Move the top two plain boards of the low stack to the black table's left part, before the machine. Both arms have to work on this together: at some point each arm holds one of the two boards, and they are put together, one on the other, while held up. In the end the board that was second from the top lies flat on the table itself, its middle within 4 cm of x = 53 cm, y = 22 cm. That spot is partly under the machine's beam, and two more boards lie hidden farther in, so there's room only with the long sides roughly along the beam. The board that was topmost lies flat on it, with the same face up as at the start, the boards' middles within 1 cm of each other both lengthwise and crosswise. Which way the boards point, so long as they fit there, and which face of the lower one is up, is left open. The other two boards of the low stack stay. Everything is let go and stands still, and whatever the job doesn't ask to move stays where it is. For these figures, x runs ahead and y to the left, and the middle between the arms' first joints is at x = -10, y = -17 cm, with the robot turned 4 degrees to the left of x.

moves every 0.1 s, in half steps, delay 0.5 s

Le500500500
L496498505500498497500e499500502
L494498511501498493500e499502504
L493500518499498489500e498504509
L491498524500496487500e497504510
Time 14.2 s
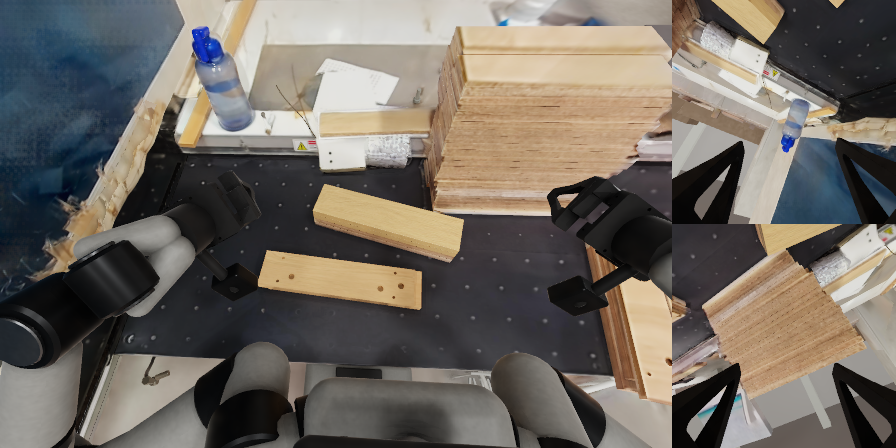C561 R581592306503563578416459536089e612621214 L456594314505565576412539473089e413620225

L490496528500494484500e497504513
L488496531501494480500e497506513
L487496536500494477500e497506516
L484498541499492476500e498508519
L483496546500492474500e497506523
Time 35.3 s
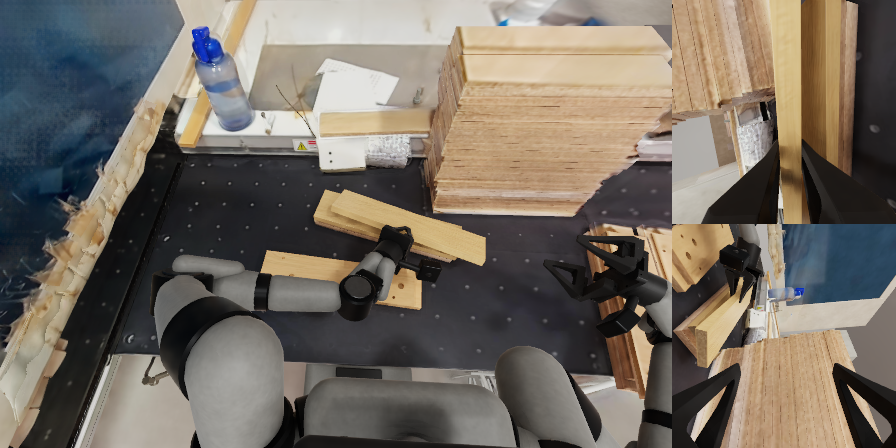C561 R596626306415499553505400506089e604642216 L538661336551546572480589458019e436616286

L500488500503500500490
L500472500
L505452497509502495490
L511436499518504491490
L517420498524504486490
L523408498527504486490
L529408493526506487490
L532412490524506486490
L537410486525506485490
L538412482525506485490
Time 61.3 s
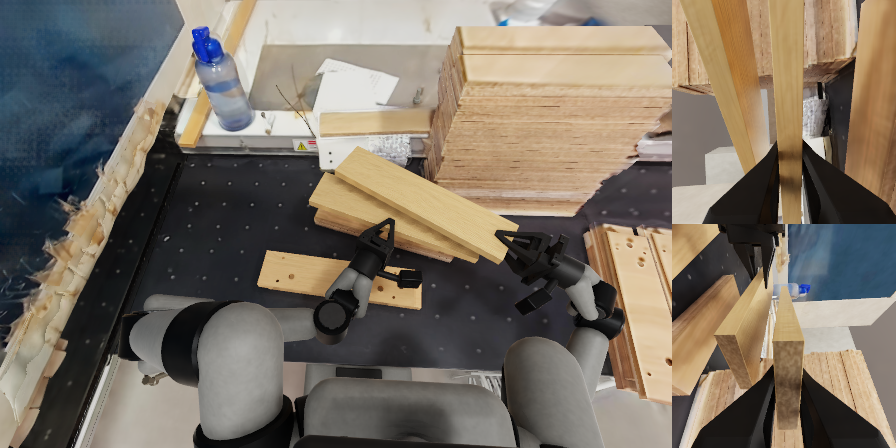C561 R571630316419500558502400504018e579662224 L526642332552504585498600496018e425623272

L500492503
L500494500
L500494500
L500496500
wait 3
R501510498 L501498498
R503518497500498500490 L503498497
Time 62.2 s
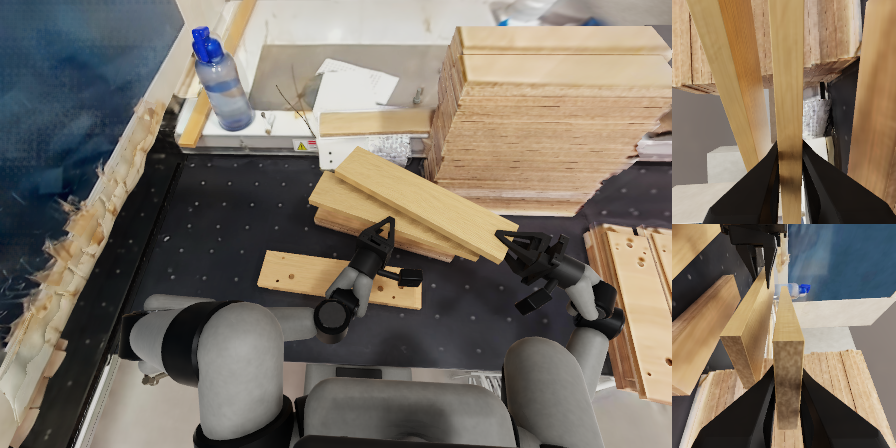C561 R571630316419500558502400504018e579662224 L526641332552503585498600497018e425623272

R504526498 L505500497500500497490
R503526497 L508502493e502518488
R503522497500498497490 L506504492e502520488
R503520497 L505508494
R501514498 L508508493
R501506498 L508502493
R504510498498498499533 L511496493
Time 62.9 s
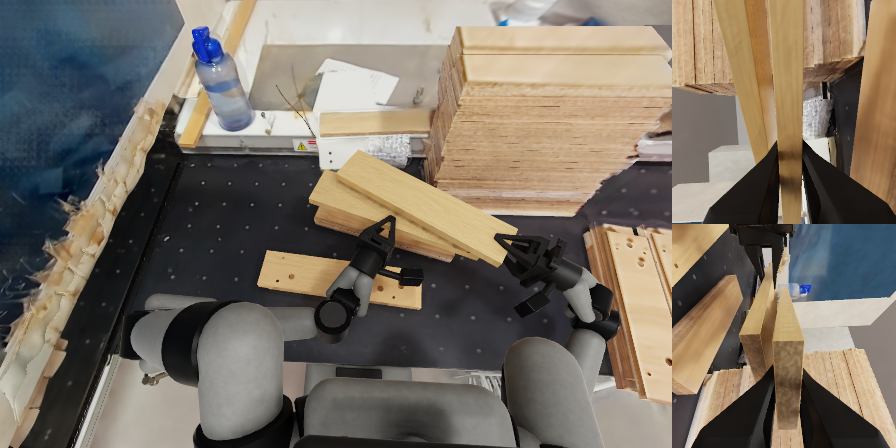C561 R572634316419499558503400503018e579662223 L526640332552502586499600499018e425623272

R505516497498498496533 L512492494501502498490
R487530494496488492540 L510486498503502497490e505516494
R468544492496478489540 L510476500507500495490e505516494
R466534504496484492536 L510480498504500495490
R472518519498494493521 L512486494
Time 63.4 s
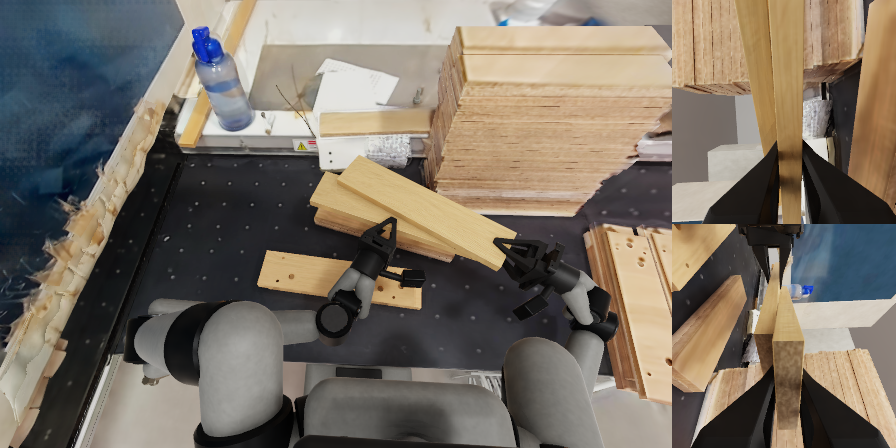C561 R573636315418499558502400502020e580662223 L527641331551503586499600497018e426626271

R470510524497500495506 L509490495
R468510523497500495500 L509490495
R468508523497500495500 L509490495
R467510525497500495500 L511492493
R468508523498500493492 L511490493
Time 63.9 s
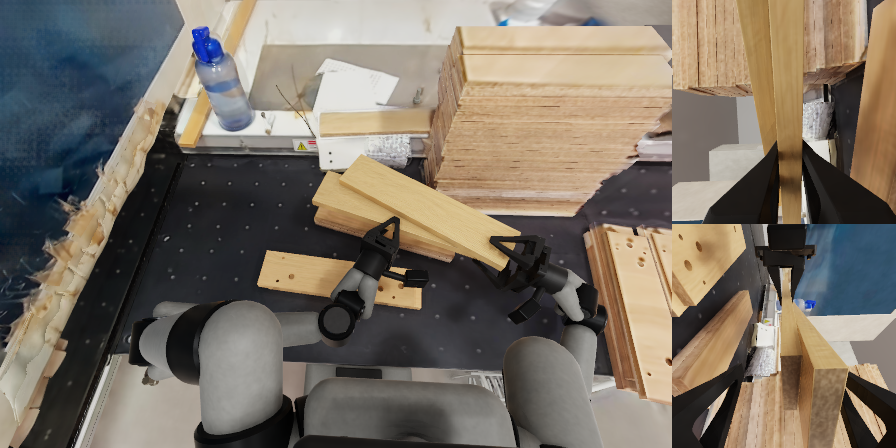C561 R568641314413500549501400502087e583660224 L528640331551501586500600498018e427628270

R470510522498500493492 L511490493
R475510518497500495486 L512490494
R480510515497500495491 L512488494
R491510508497500495473 L512488494
R497510503497500495479 L513486493e505510497
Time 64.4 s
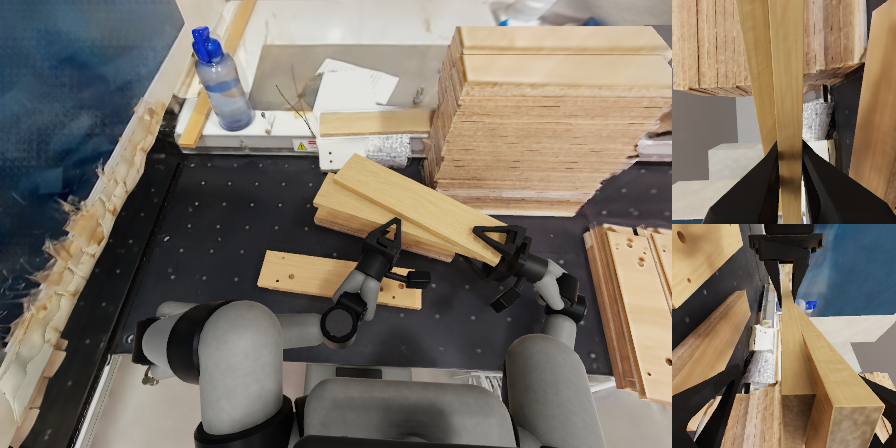C561 R561641320413500549501400502088e578663229 L529640330551502586500600498018e427628271

R503510497497500495460 L516490490e505512497
R507514495495500493460e521492486 L519484490504506495490
R505516497495500491461e521492486 L522480489504506495490
R503520497493500492464 L520478488504506495490
R500510497497500497464 L513488487500504497522
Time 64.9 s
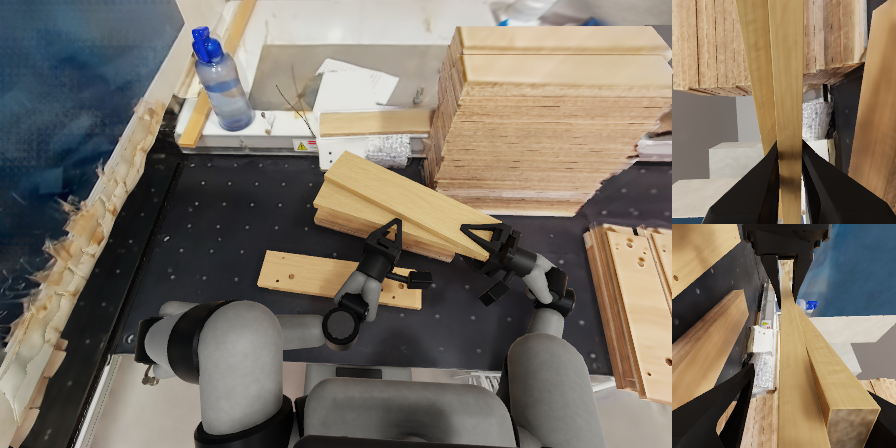C561 R558640322413500549502400502056e574664231 L529640330550502587500600498019e428629271

R498498499500500503464 L510496485497504500522
R499488502502500507490 L508500484494504501540
R499476502507500511490 L505516484490504502540
R499476502507498511490 L509524505491516505540
R500476500505496509490 L515532523492530507526
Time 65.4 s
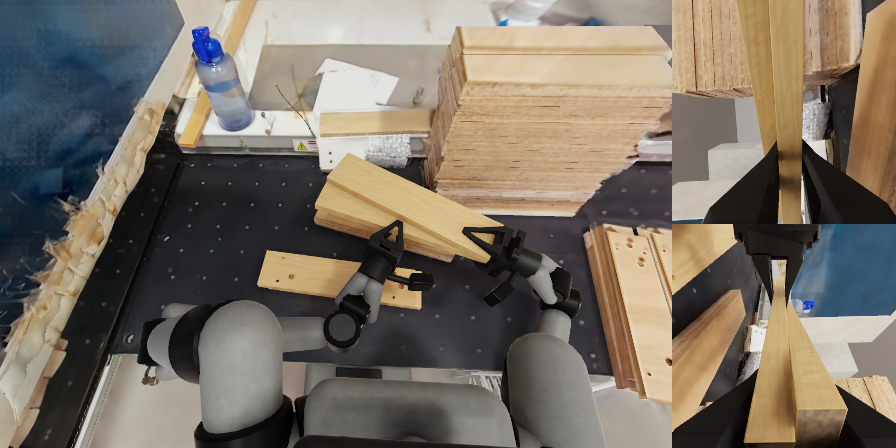C561 R559639321413498549502400501037e577664230 L530641330550503587499600497019e428630270

R500478500505494507490 L511528540498534506512
R500474500506494505490 L515532535496534505500
R500474500508494506490 L518536541494518508485
R501474498508494506490 L523528547493504505485
R495474493509492505490 L530522558495498503477
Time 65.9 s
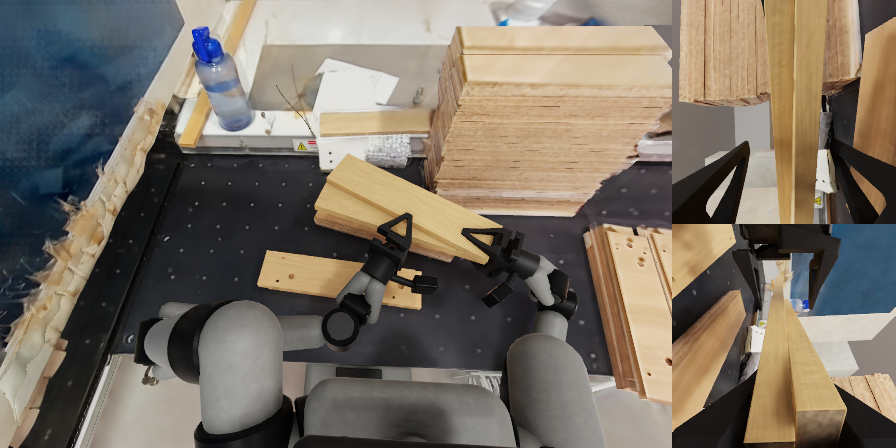C561 R559640321413497549504400502037e576664230 L533639329558502582500600497082e428629271

R491478492507492503490 L536514557495500503487
R489480494507492503490 L536512547495502503492
R488482493507490501490 L535506539
R486482491507490501490e517492504 L525508520e522520508
R480482489509490502490 L515504507e513516500
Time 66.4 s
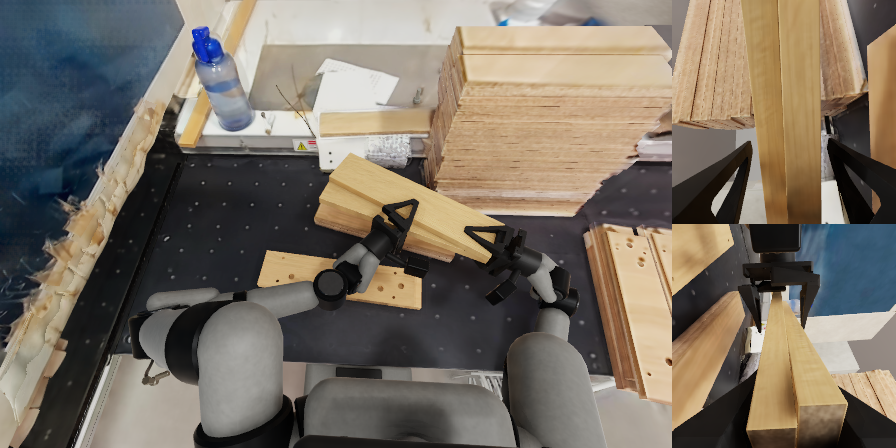C561 R560640322412496547506400503037e578663231 L539641339571502570499600498071e427626274

R480484489509492502490 L495506478494502501530
R479486488508492499490 L480504455494502501530
R485484490507494501490 L468508441496502502519
R494482495506498502490 L457522439493500505500
R497482497506498502490 L452532448492498507500
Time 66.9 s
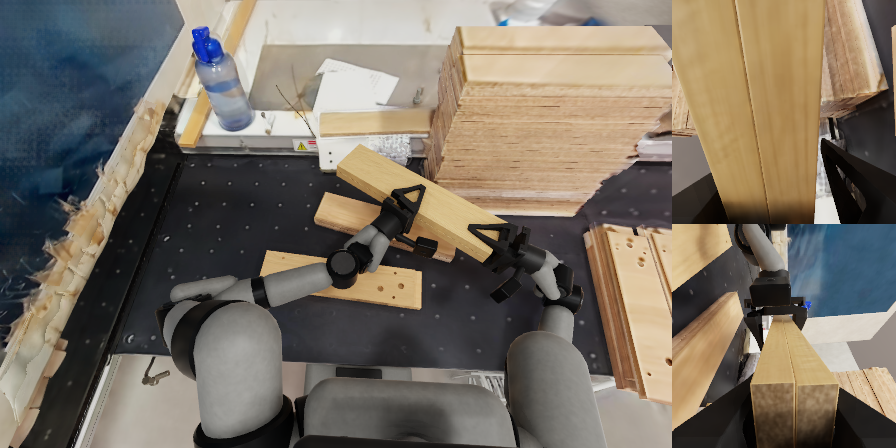C561 R562639323411495546507400503037e581662232 L544642349571503571497600498060e433629278

R497482497506498502490 L459528452492498504500
R497482497506498502490 L474528471492498504500
R498482499506498502490 L487530487491500505500
R498482499506498502490 L495526496493500505500
R498482499506500502490 L495526496493500505500
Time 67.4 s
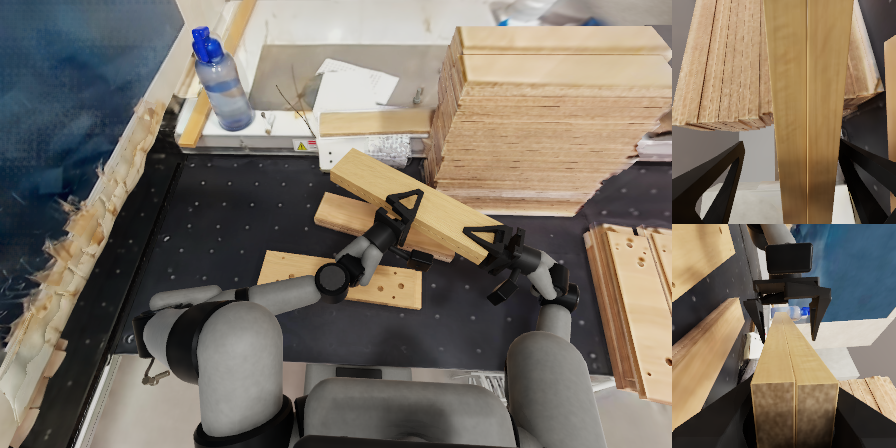C561 R559639322410495543506400502037e581662231 L539637339572501570499600500088e427626274

R498482499506500502490 L495526496492500504500
R498482499 L495526496492500504500
R500484500 L495526496492498504500
R500484500 L497526495492500504500
R500486500 L498524496492500504500
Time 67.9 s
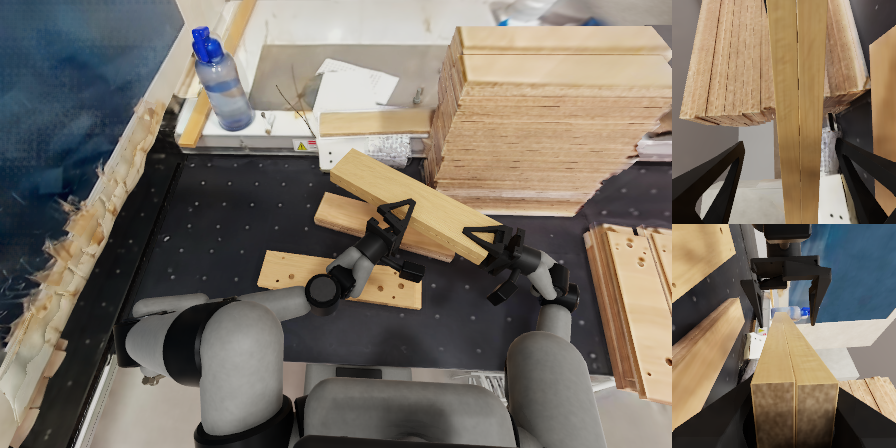C561 R559639322410496543506400502037e581662231 L535637334571501570499600500088e423624271

R500484500 L498524496492500504500
R500484500 L498526496493500505500
R500484500 L498526496492500504500
R500484500 L497526495492500504500
R500484500 L497526495492500504500
R500486500 L498526496492500504500
R501490498 L498526496492500504500
R501494498 L498526496492500504500
L498526496492500504500
L497526495492500504500
L497526495492500504500
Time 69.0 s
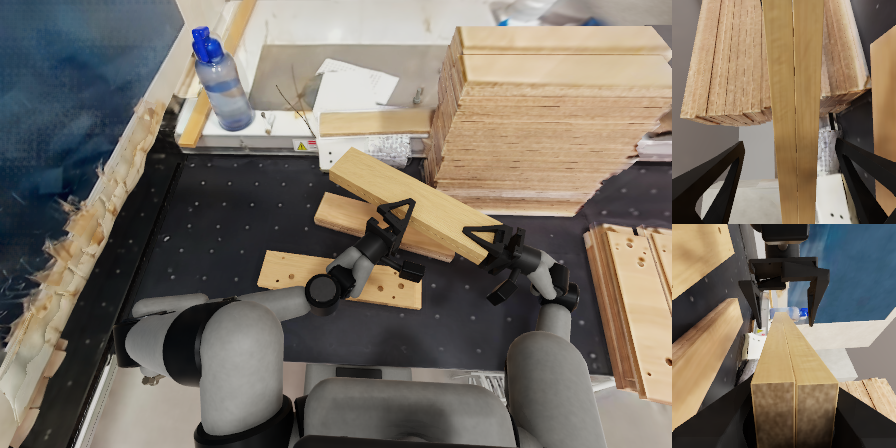C561 R559638321410495543506400501037e581662232 L535637334571501570499600500088e423623271

L498524496493500505500
L498524496493500505500
L498524496495500503500
L497522497493500502500
L497520497493500502500
R499500502 L492518507495502503486
R496500502 L490518515493502505486
R495500503 L485514521493502505475
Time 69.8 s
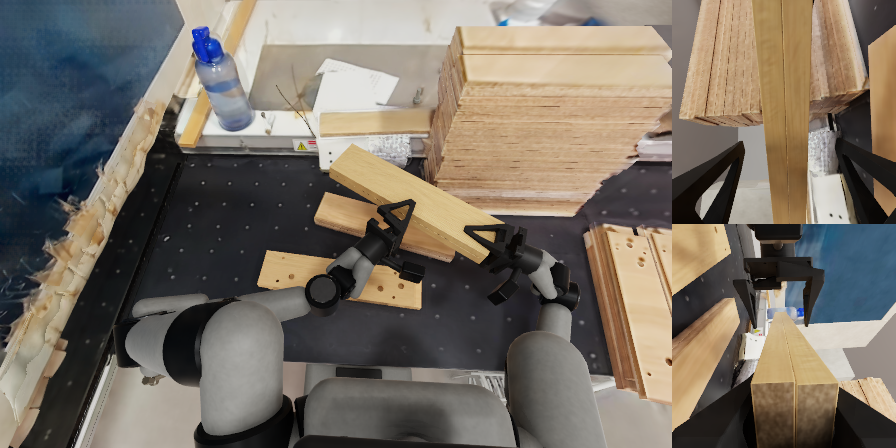C561 R559637321410494543507400500037e581662232 L535638334571501570499600499088e423623271

R493500505 L485514521493504505484
R494504508 L487516516496502505460
R492504507 L488520508496500505460
R492504507 L492520504495500503460
R493500505 L490522502495500503464
R493512505497498497540 L493510505497500500464
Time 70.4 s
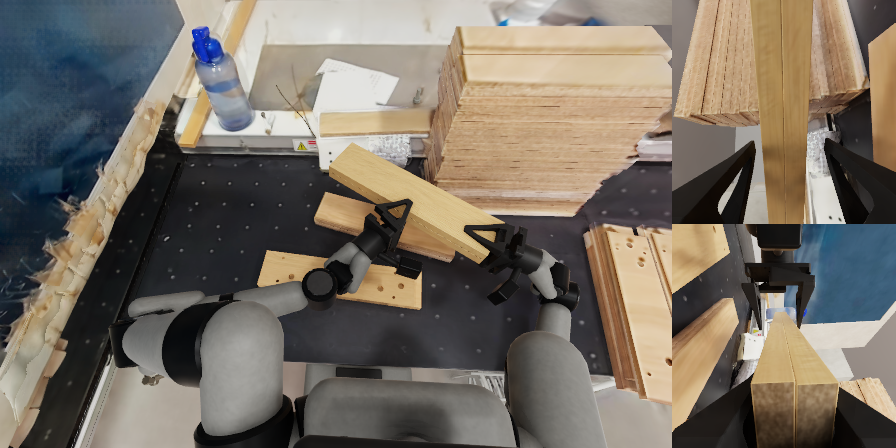C561 R559637321410493543507400499037e581662232 L534637336573503568498600497062e422622271

R492522507495498493540 L497498507500500497464
R492536507493500489540 L498488512504500495490
R494554508488502483523 L501470511508500493490
R500554503487502484510 L493460515506498492490
R508546496487502487505 L481464518501496496490
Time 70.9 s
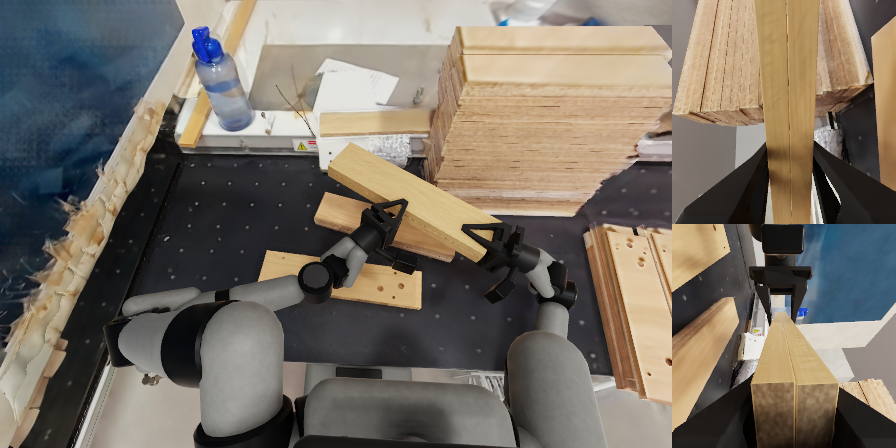C561 R558637322410493543507400499039e580662233 L533637338573503568498600498037e422621271

R515542491486502489500 L464466525500492500490
R519542490488502490500 L455470530500492503490
R519544487488502490500 L454470532500492503490
R520542488488502490500e527486476 L454472532500492503490
R518542491486502489500e526486477 L464472525499494502490
